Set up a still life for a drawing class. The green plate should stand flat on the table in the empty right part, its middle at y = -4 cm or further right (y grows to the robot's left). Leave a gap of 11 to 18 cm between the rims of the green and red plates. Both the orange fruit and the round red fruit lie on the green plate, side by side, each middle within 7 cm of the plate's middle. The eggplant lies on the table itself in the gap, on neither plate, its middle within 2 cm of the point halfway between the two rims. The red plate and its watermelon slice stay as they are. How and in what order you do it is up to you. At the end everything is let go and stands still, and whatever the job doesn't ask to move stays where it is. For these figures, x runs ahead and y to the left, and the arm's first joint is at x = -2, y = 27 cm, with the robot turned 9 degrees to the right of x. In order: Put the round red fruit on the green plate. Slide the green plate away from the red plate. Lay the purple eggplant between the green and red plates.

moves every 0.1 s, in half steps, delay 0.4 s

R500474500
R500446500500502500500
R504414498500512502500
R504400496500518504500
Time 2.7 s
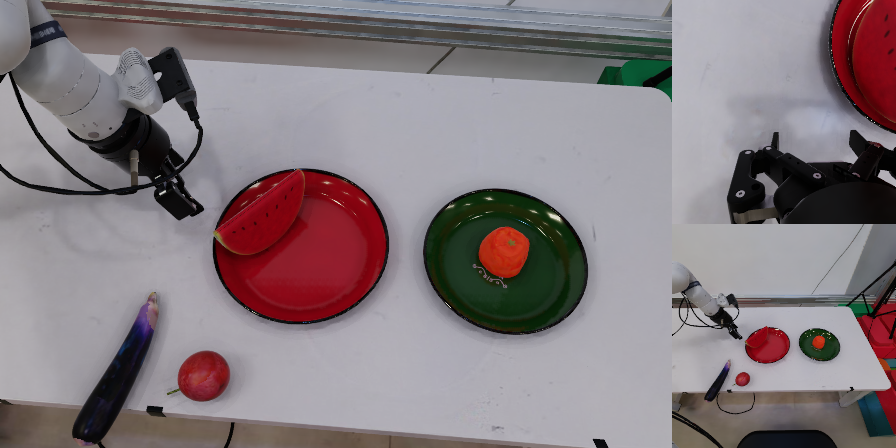C560 R442692377528595513541500409089e343619341

R508422467500520504500
R512450439500520504500
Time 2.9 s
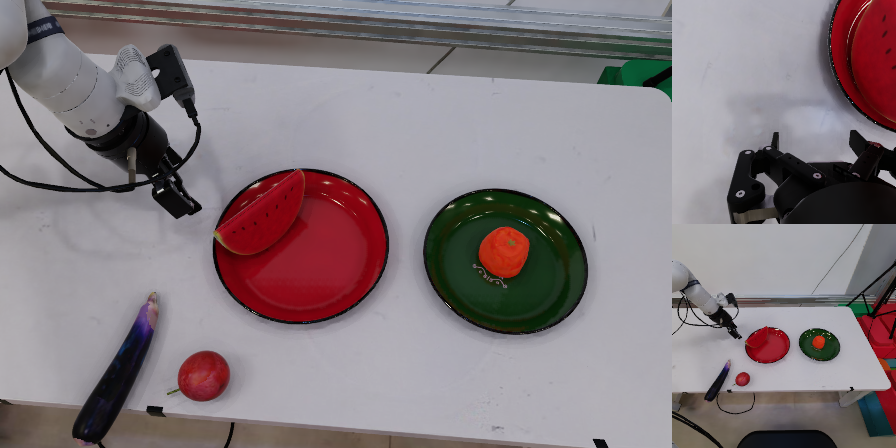C560 R442689376527595512541500409089e344618341

R513478403501526508500
R515492381501532508500
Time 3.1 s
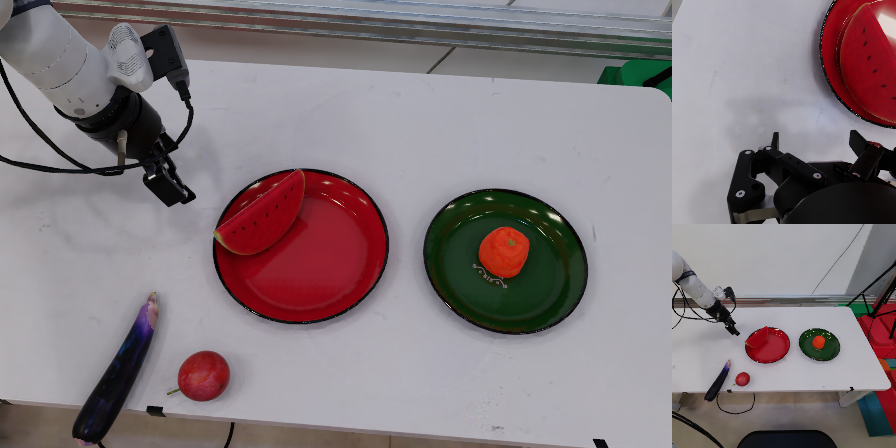C560 R441683376527596511537500407089e345615342

R514500369499538510500
R514500369501538510500
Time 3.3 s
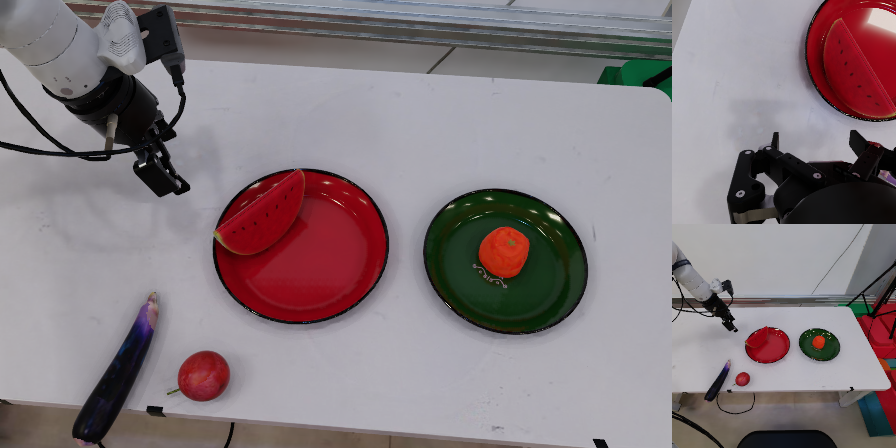C560 R442673372527596509529501404089e348609342

R516500366501538510500
R516500366501538510500
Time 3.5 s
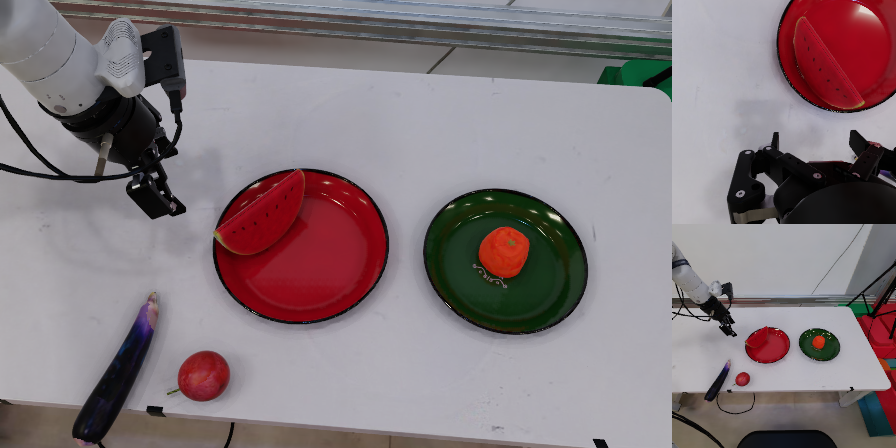C560 R444671361525597506519501402089e349607342

R515508373501534508500e544440497
R513516379501530508500e548440496
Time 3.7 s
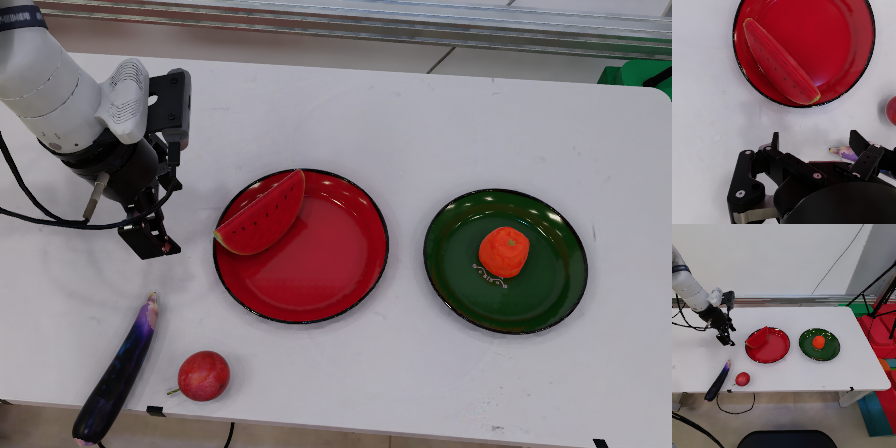C560 R445671347522598503506501400089e351604342

R509524405500520506500
R507528429500514504500
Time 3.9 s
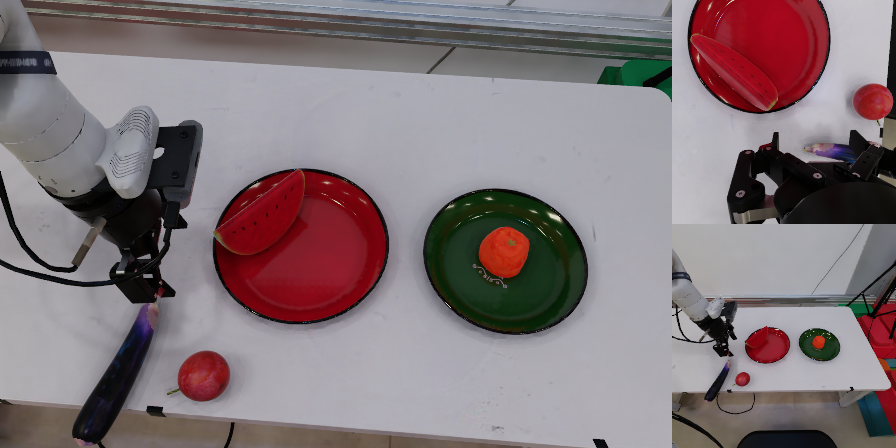C560 R447671337520598500496501400089e354600343

R503518464500508502500
R501506490
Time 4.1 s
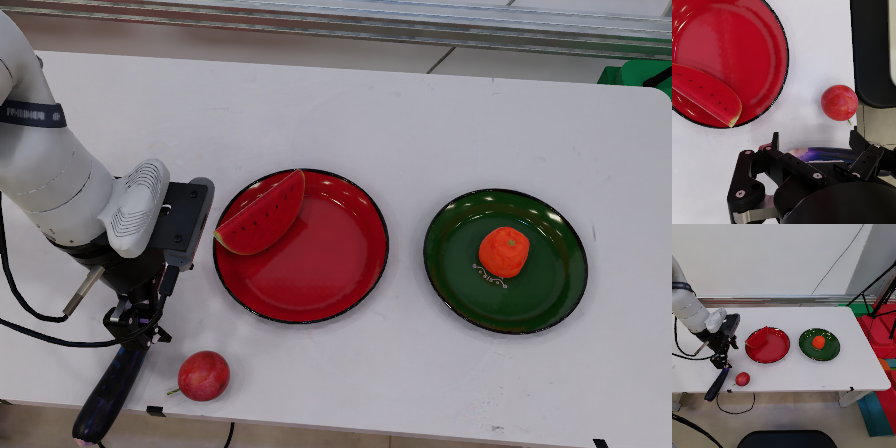C560 R449673320516599497481501402089e359593342

hold
hold
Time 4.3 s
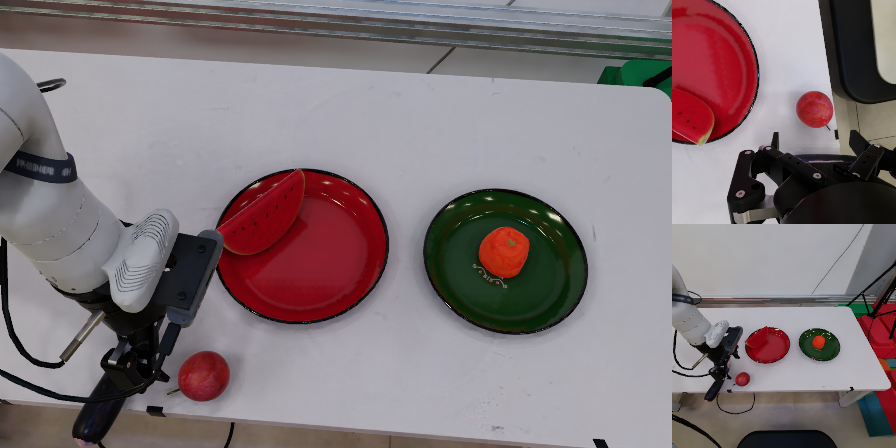C560 R450675311514599496475500403089e364589342

R512524499
R524548498
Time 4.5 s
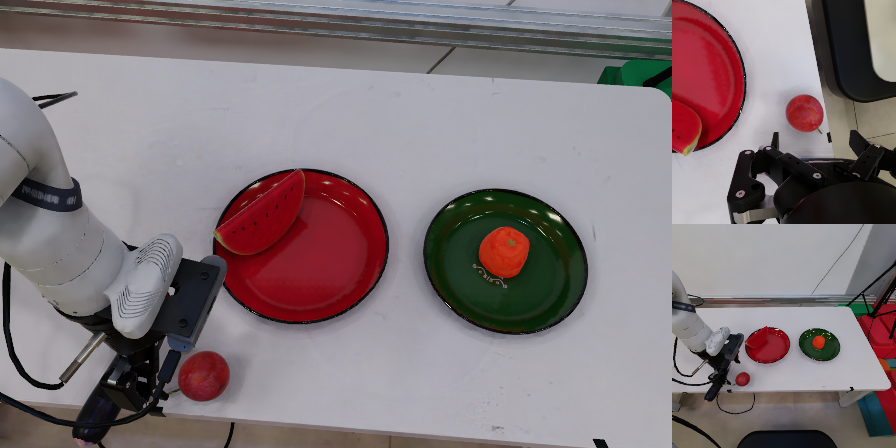C560 R450677308513599496472500404089e365588343

R520570497
R514580497
R506562498
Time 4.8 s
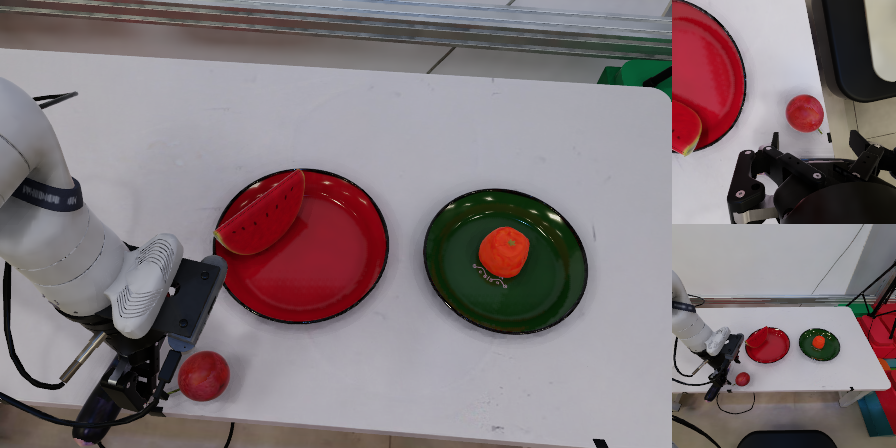C560 R450677308513599496472500404089e365588343

R502540498
R502520500500500500460
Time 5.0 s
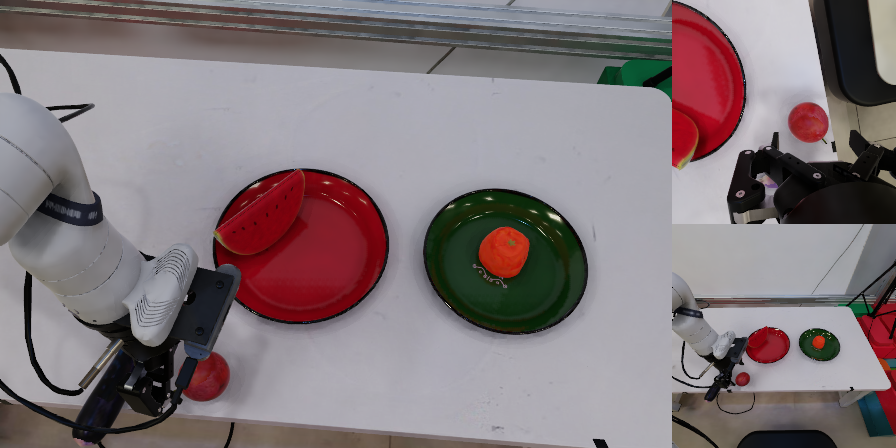C560 R452681308514599496473500404089e368588344

R498508498500500500460
R500502498500500500460
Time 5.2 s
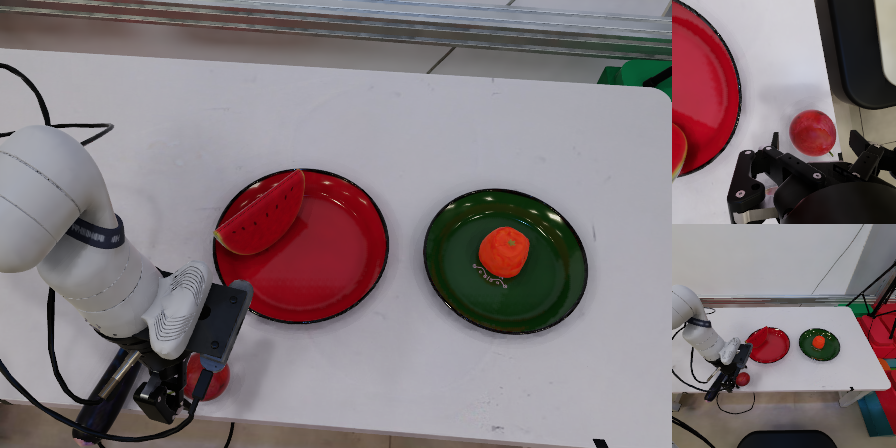C560 R454691308514599496472500404089e371591347

R500502500500500500460
R500500500500500500460
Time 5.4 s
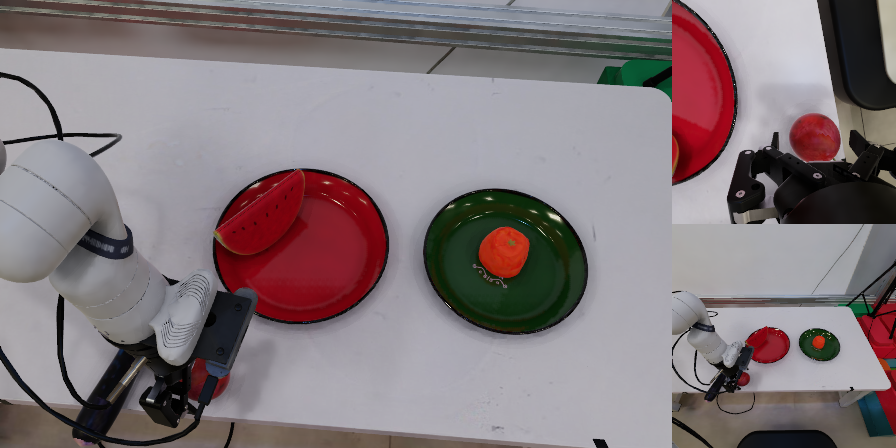C560 R455694307514599496472500404083e372592348

R500500500500500500460
R514476505500500500460
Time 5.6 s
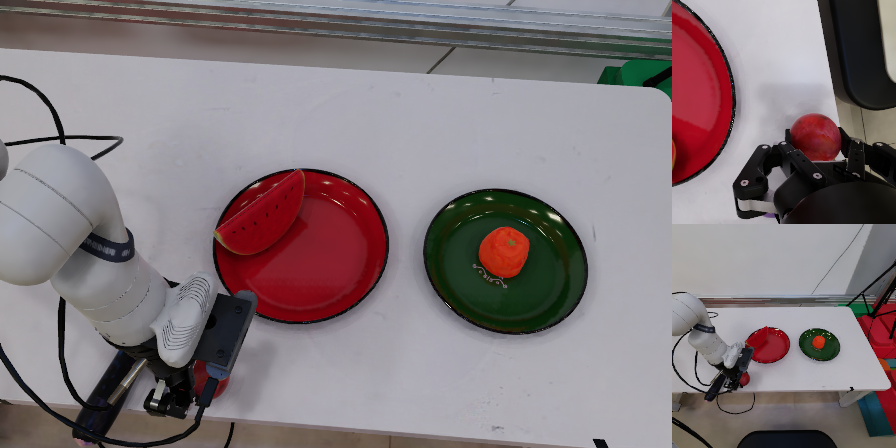C560 R455694307514599496472500404060e373592348

R529452508
R551418514
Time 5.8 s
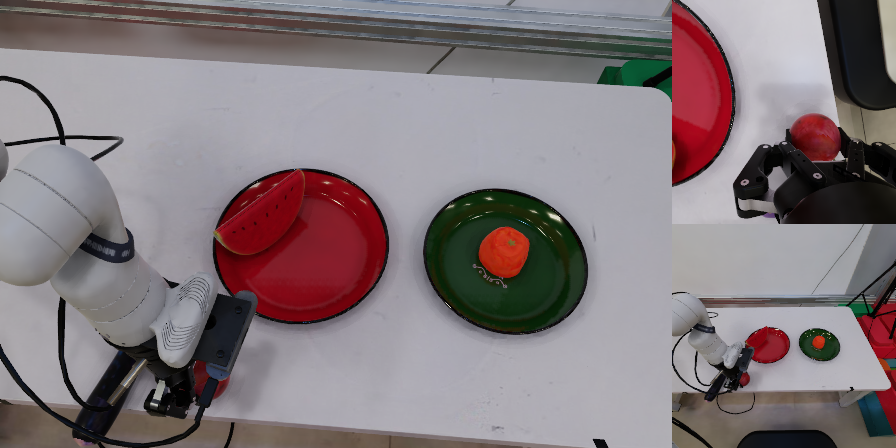C560 R454694307514599496472500404059e373592348

R561396518
R584394524500506498490
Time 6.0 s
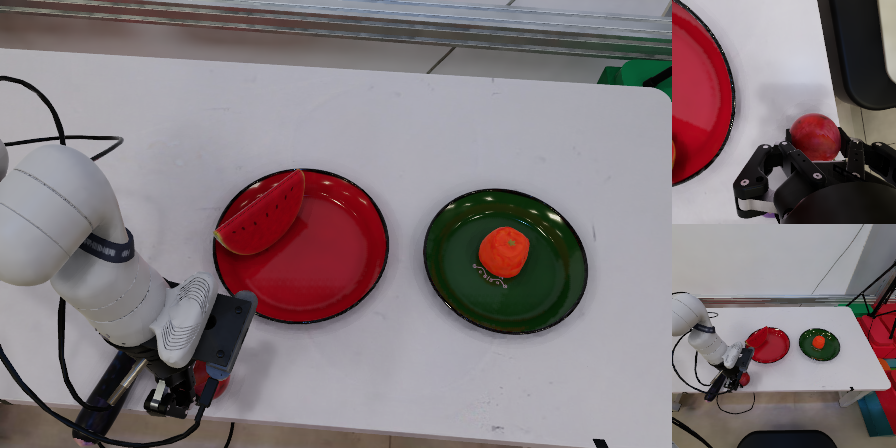C560 R455694307513599496472500404059e373592348

R596404525500510498490
R614438530500510500490
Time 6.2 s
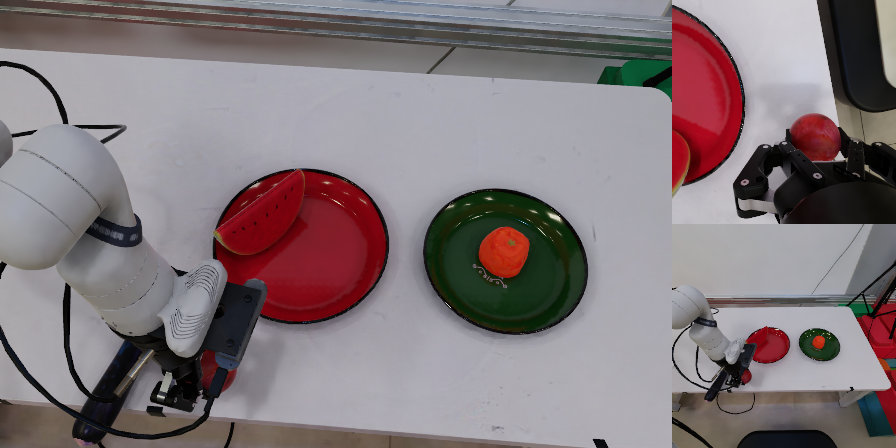C560 R458688309514599496472500404059e376589347

R627466533500512500490
R633490534498512500490
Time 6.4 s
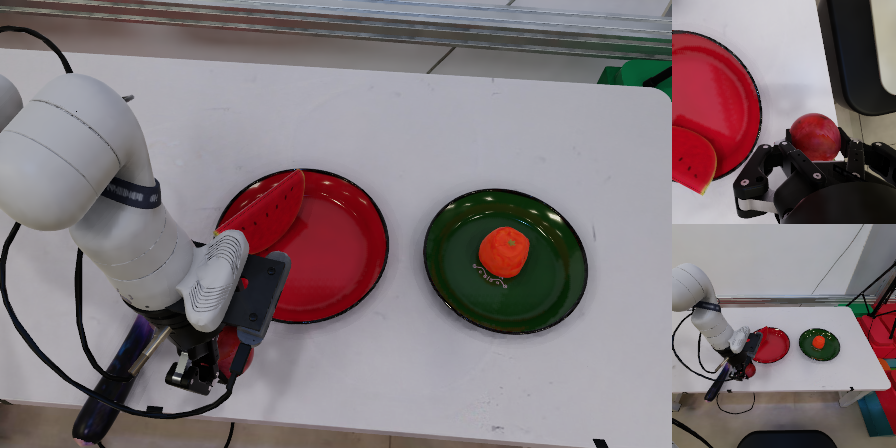C560 R466677311514599496471500404059e381583346

R633500534498512500490
R635506534498512498490
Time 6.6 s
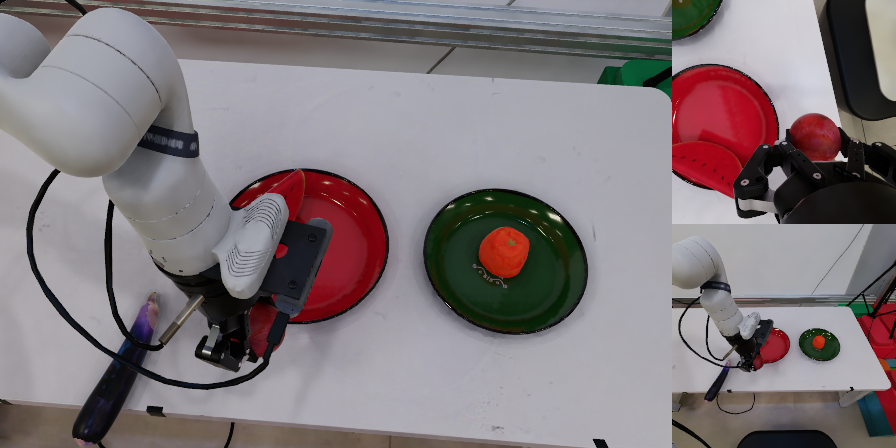C560 R473669313515599495469500405059e386580345

R637504534498512498490
R635504534498514500490
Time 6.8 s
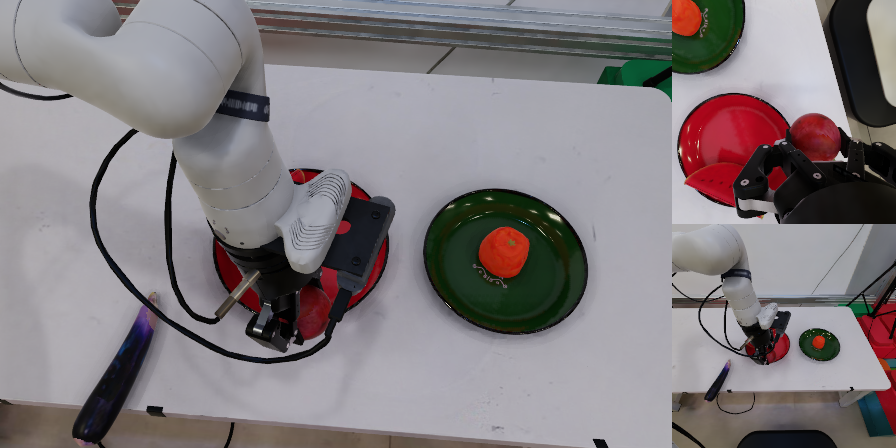C560 R490665318515599494463500407059e401578346

R631506531500514500490
R582506518500506500490
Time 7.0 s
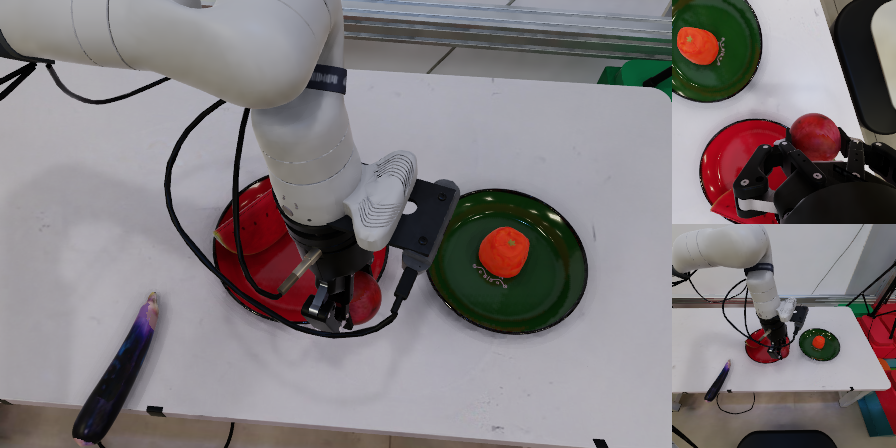C560 R500664321516599493460500408059e410578347

R575504515500506500490
R557500514498506500490
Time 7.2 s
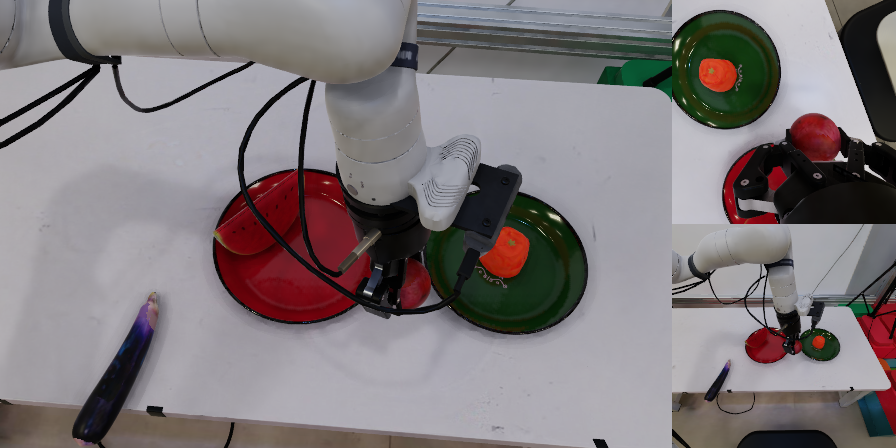C560 R514664325516598492456500410059e422580346

R573504517498504500490
R559502514500506500490
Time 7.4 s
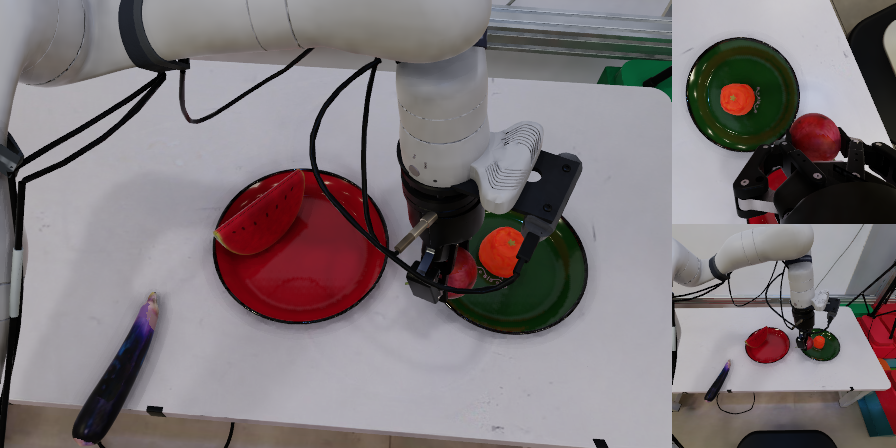C560 R528664329516598491451500413059e435582344

R571502515500506498490
R557502510
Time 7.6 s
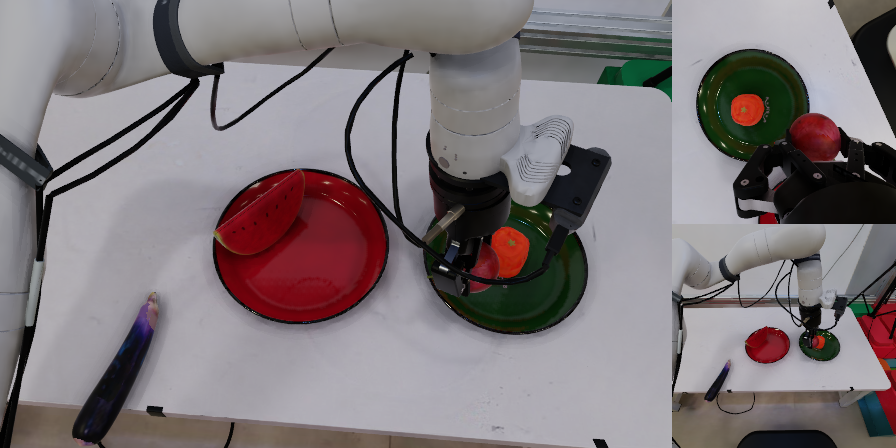C560 R536664331517598490449500414059e443584342

R578504518500504500490
R573522517500508500490
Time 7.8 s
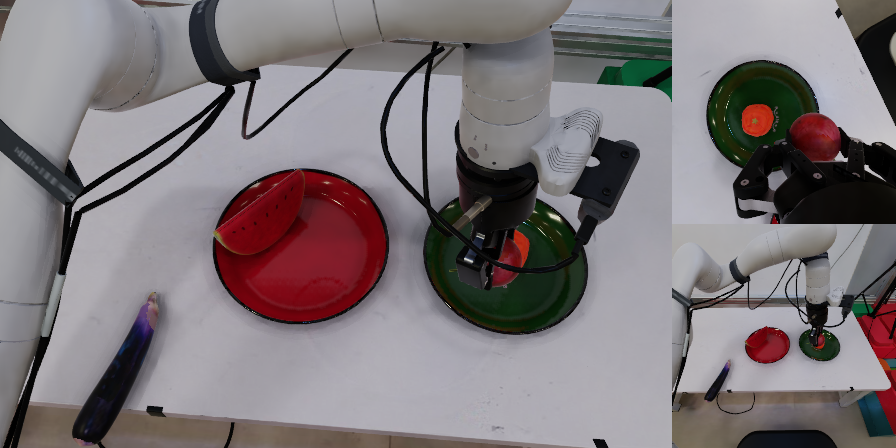C560 R543665333517598490447500415059e450586340

R569544513500506500490e587546456
R538568501498504502490e541546491
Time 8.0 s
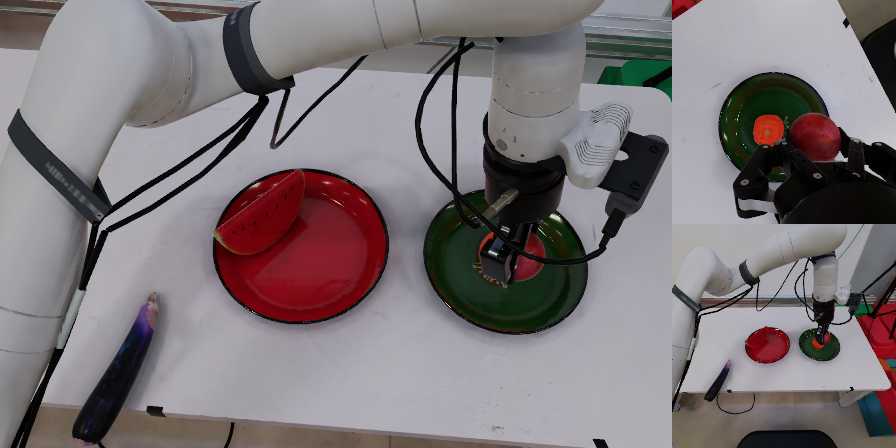C560 R548664334517598489445500416059e455587338

R510576495498504500490
R498544500
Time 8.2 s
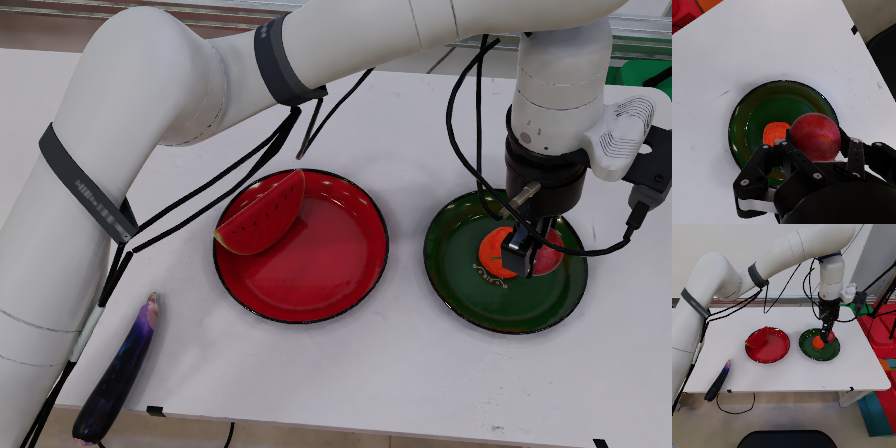C560 R554664336517598489444500417059e462589334

R494512504
R500496504
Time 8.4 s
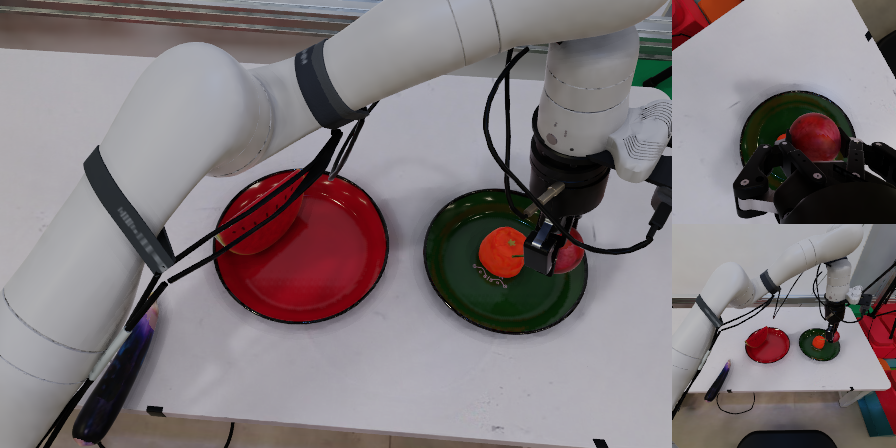C560 R562670338517598489442501418059e471594331

hold
hold
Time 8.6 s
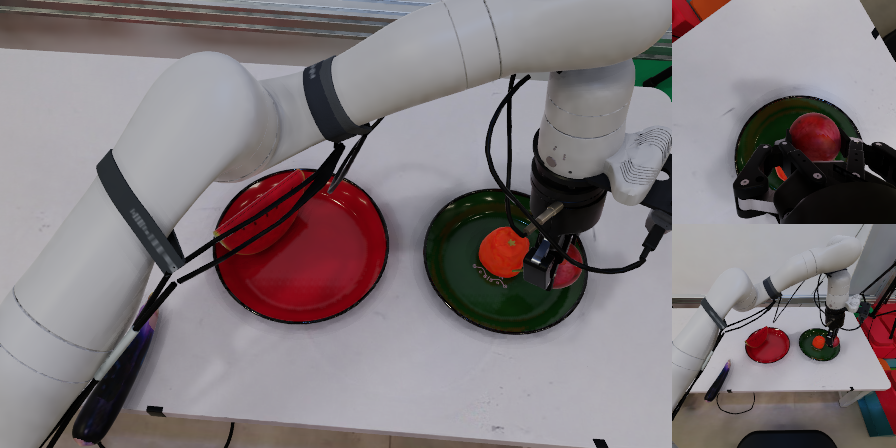C560 R563676337517598488441500419059e471597332

hold
hold
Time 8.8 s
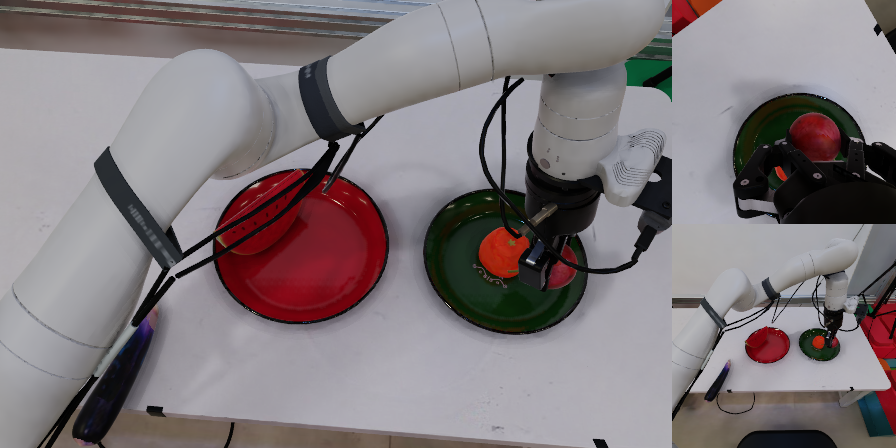C560 R562678338517598488441500419059e470598333

R498526500
R498552498
R496568500
R496570502
R496550502
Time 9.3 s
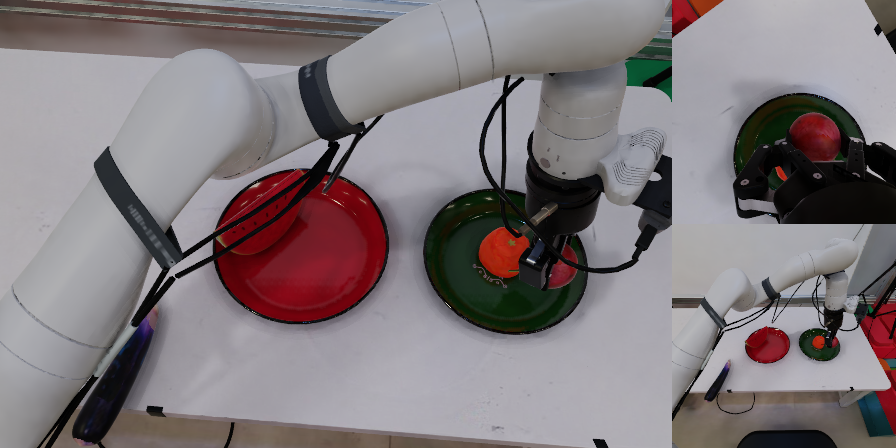C560 R563678338517598488441500419059e470598333

R496534502
R498514504500500502518
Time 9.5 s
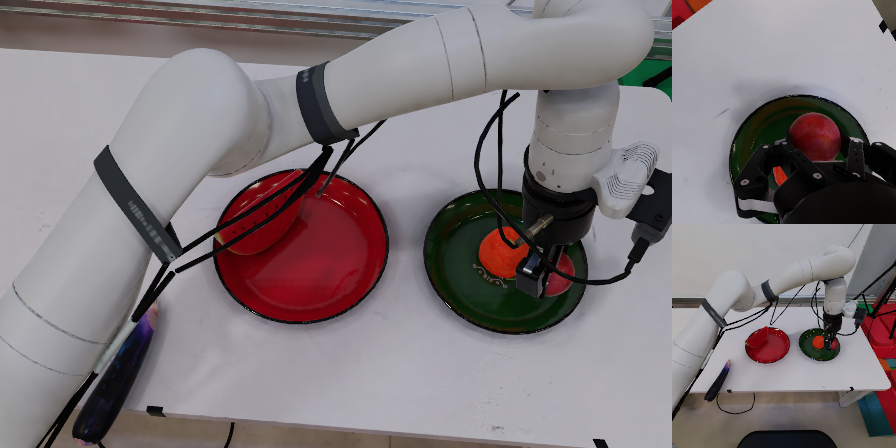C560 R563684337517598488441500419059e469600335

R498508502500500502518
R500504500500500500514
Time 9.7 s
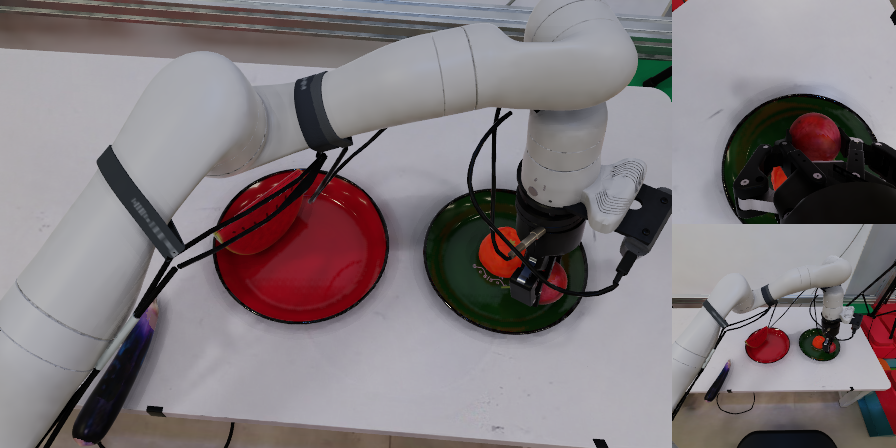C560 R563689337517598488441501419059e468603337

hold
hold
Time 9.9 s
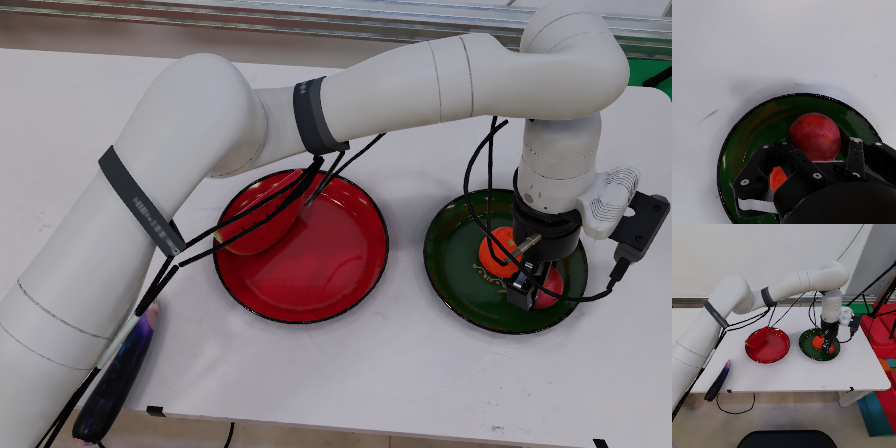C560 R562693337517598488441500419059e468605338

hold
R498476500
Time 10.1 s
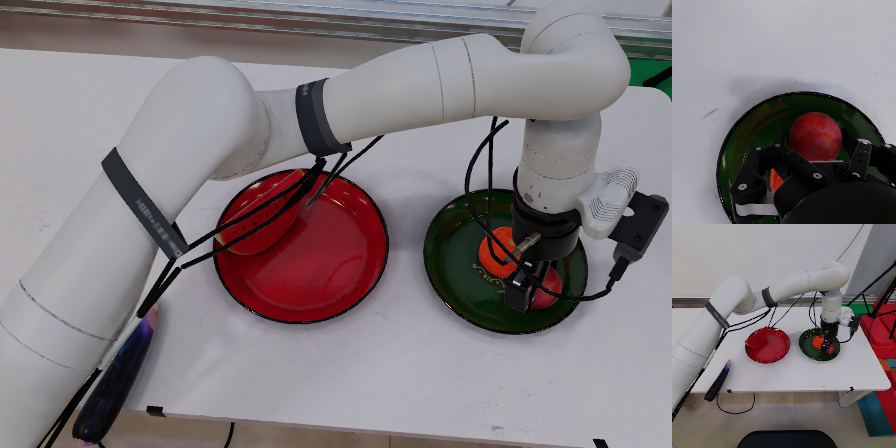C560 R562693338517598488441500419073e468605338

R500452500
R502418500500500500514
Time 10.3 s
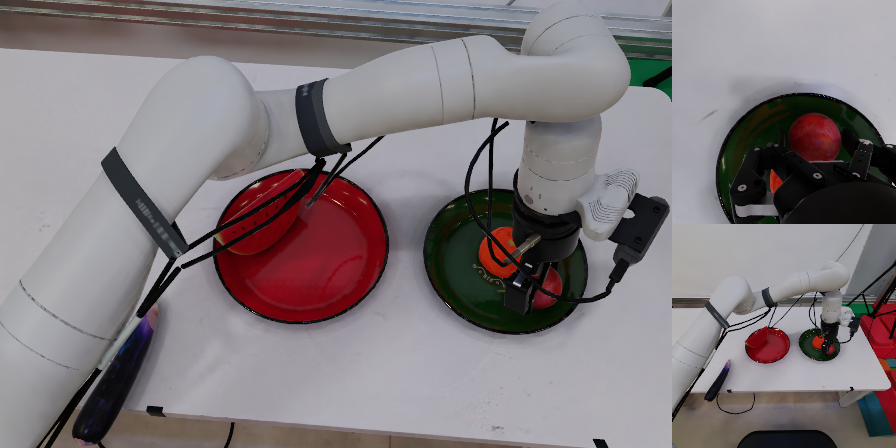C560 R562693337517598488441500420074e468605338

R502400498500500500514
R484414503500498498509
R464436507
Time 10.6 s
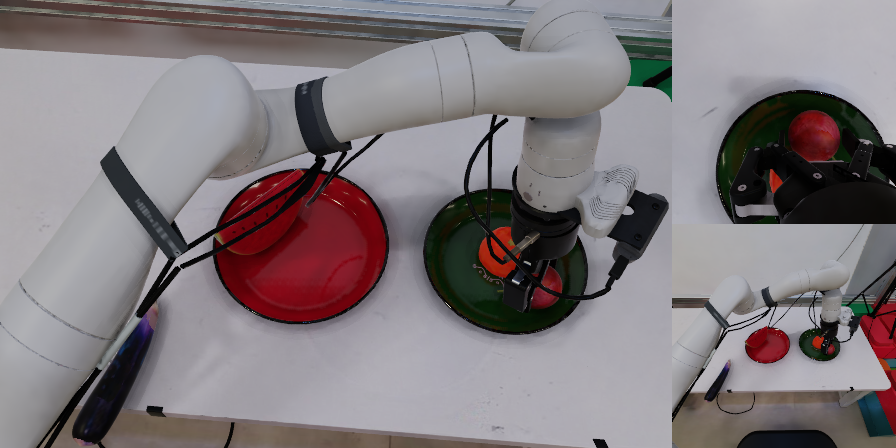C560 R562691338516598488441500419074e468604337

R429468521500488502500
R443488522502486502500
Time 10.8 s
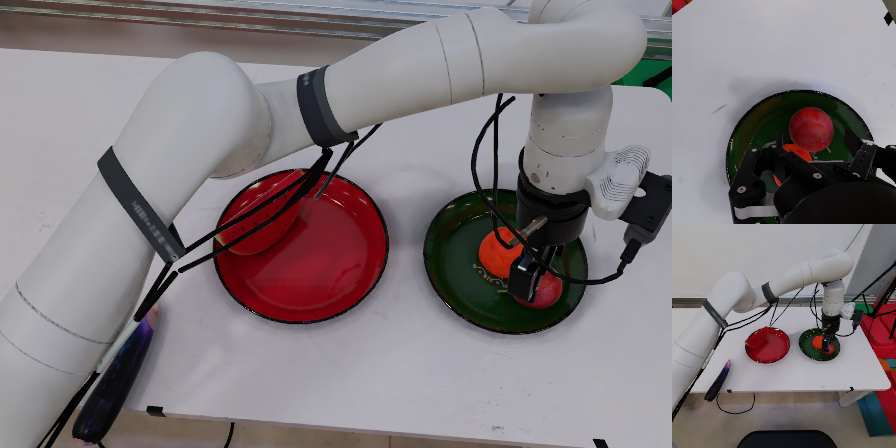C560 R562682338516598488441499419083e469600335

R430496525502480502500
R410498529502470502500
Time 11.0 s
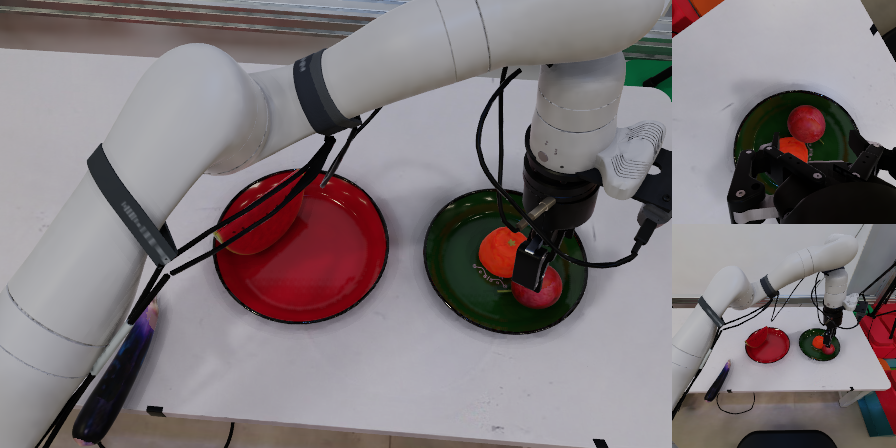C560 R560674338517598488441500419088e468595334

R426494528500478502500
R424494532502474502500
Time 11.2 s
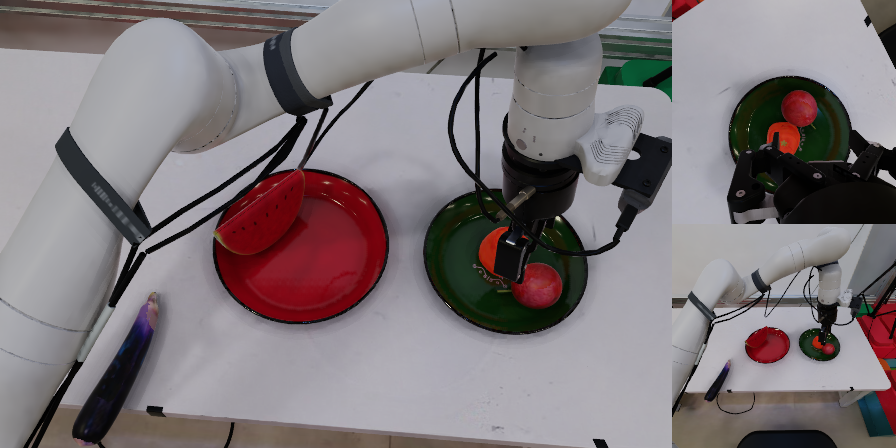C560 R553671340517598489446499416088e461593337

R447500516502480502500
R428500523502476502500
